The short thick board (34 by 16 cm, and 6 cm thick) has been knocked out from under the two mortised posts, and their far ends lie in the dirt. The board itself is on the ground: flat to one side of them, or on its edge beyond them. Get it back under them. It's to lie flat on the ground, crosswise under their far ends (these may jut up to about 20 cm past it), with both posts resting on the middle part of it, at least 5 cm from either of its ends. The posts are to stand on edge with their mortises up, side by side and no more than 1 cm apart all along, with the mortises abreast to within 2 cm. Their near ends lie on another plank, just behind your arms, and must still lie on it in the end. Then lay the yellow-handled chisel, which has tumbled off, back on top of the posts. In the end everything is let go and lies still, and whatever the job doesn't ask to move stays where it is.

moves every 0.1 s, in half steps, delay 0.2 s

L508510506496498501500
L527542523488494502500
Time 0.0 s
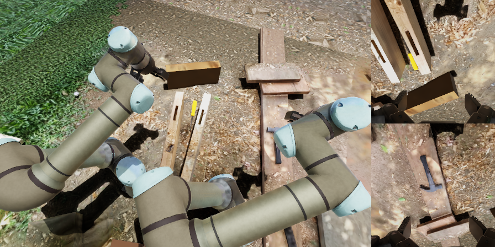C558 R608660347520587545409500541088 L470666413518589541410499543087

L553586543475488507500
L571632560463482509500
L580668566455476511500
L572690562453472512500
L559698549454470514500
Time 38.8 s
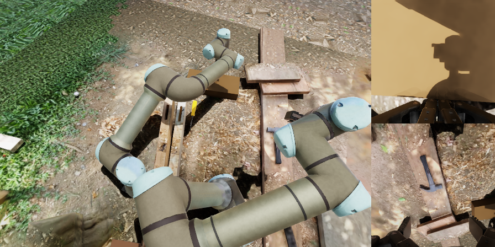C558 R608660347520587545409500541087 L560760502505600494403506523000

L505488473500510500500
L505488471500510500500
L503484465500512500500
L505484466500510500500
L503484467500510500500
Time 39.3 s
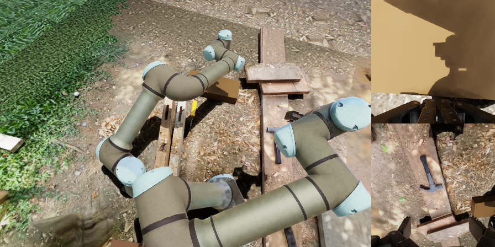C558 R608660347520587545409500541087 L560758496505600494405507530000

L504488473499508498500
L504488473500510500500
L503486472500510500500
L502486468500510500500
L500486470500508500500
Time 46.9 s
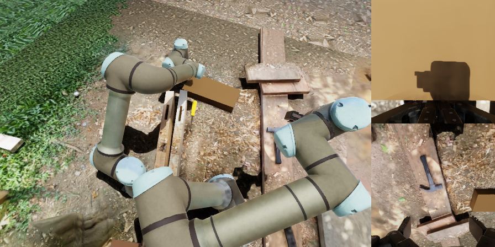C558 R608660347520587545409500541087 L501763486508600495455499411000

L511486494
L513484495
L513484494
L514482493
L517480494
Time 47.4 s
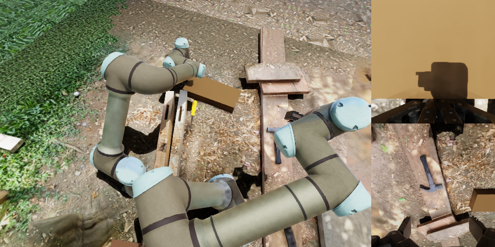C558 R608660347520587545409500541087 L502761485507600495455499411000

L516480492
L518476492
L518474492
L522472490
L522470490
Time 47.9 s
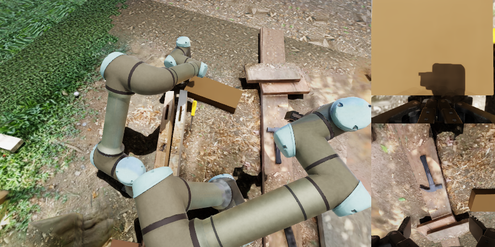C558 R608660347520587545409500541087 L505758484507600495455499411000

L522472490
L509480497
L499486503
L496502506
L497518503
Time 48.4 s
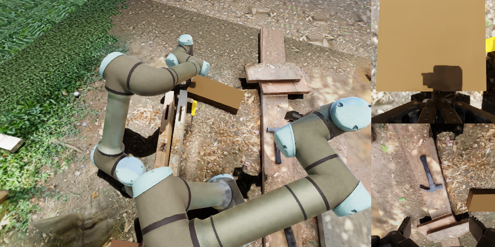C558 R608660347520587545409500541087 L508754482507600495455499411000

L502530499
L501534497
L501534497
L502534499
L501534497
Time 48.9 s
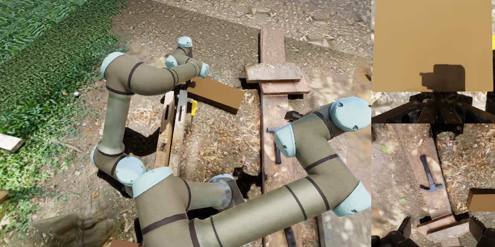C558 R608660347520587545409500541087 L507758483508600496455500411000

L501534497
L501524497
L503508497
L505494496
L507492496
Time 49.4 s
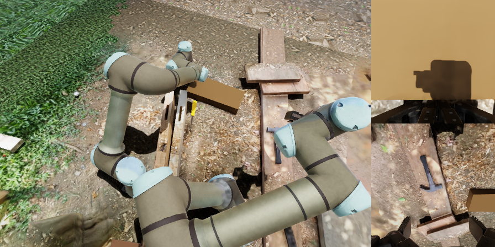C558 R608660347520587545409500541087 L507765483508600496455500411000

L509488495
L509486497
L511484496
L511484496
L511484496
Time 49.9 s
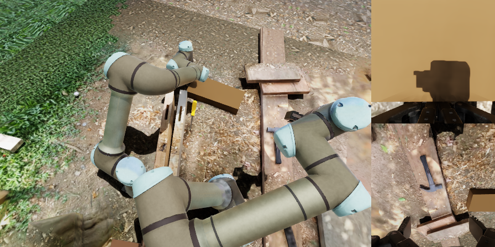C558 R608660347520587545409500541087 L508764482507600495455499411000

L511484496
L513484495
L515482495
L515482495
L517480494
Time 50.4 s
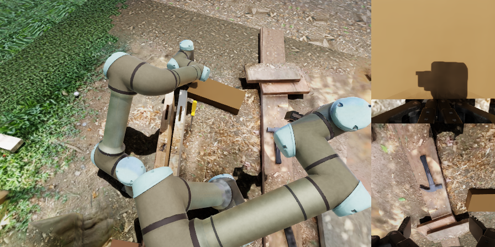C558 R608660347520587545409500541087 L509761481507600495455499411000

L517478494502498499500
L518474492
L518474492
L521472488
L523470488
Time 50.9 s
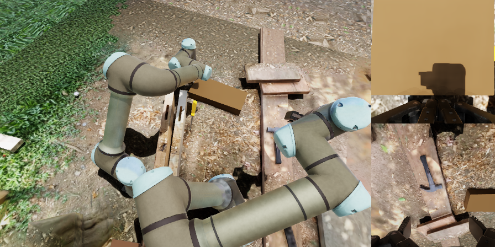C558 R608660347520587545409500541087 L512758480507600496456499410000

L520474491
L511482496
L504490501
L501490502
L499492503
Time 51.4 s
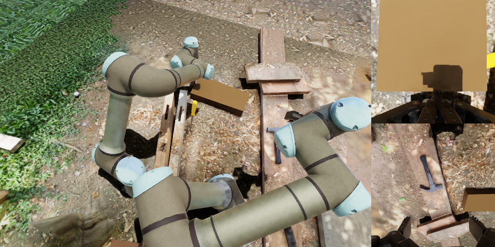C558 R608660347520587545409500541087 L514754478507600496456499410000

L499492503
L497494503
L499494503
L499496503
L500496500
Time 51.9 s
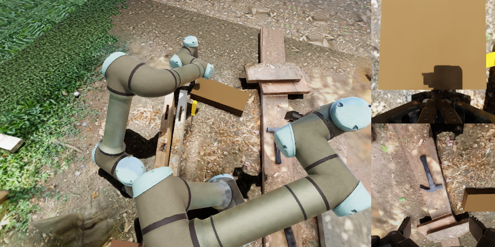C558 R608660347520587545409500541087 L514753478507600496456499410000

hold
hold
hold
hold
hold
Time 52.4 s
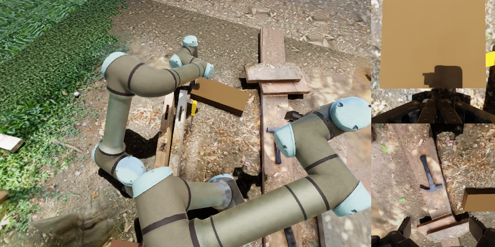C558 R608660347520587545409500541087 L514753479508600496456500410000

L500512500
L501524502
L499534503
L498538501
L497528499
L498528501
L498530501
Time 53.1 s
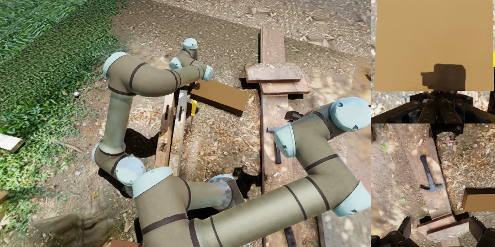C558 R608660347520587545409500541087 L514758479508600496456500410000

L498538501
L498536501
L498526501
L501510497
L503496497
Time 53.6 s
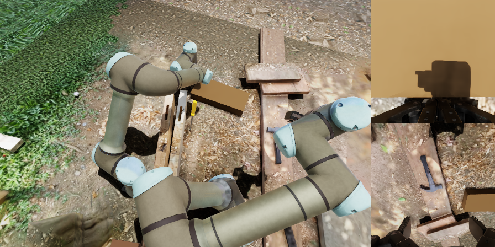C558 R608660347520587545409500541087 L514764479508600496456500410000

L507494496
L508492497
L509490497
L508486497
L509488497
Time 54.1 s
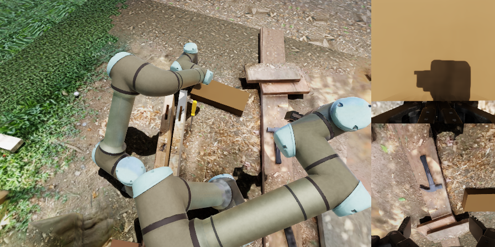C558 R608660347520587545409500541087 L514764479508600496456500410000

L509488497
L511488496
L511488496
L513488495
L515486495
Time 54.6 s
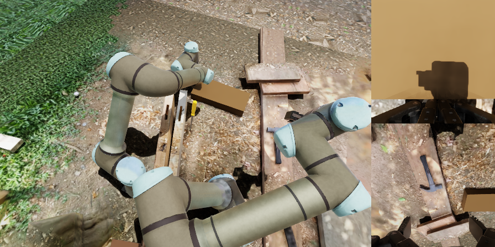C558 R608660347520587545409500541087 L515762478507600496456500410000

L517482494
L517480494
L519480493
L519478493
L523476492
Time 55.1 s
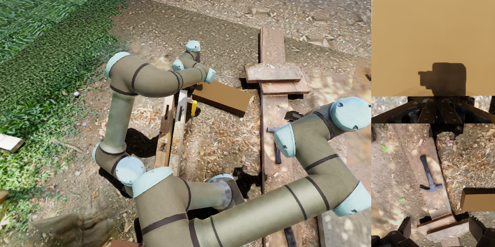C558 R608660347520587545409500541087 L518759477507600496456499410000

L522472490500498500500
L517480494
L513486495
L512490498
L508490497
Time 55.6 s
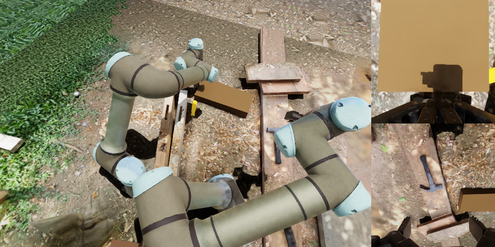C558 R608660347520587545409500541087 L521754475507600496457499410000

L504492501
L501494502
L499496503
L497496503
L495498504
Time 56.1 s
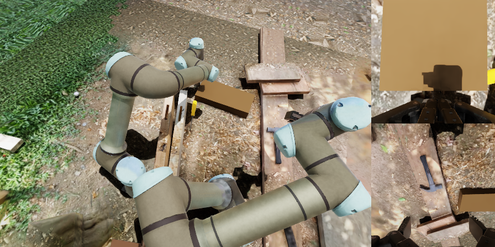C558 R608660347520587545409500541087 L522753475507600496457499410000

L497498503
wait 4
L500512500
L500524500
L499536498
L499538498
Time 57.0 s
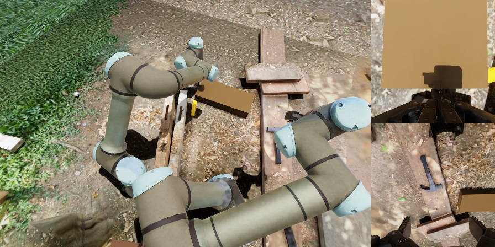C558 R608660347520587545409500541087 L521753475507600496457500410000

L499538498
L499538498
L499538498
L499538498
L499528498
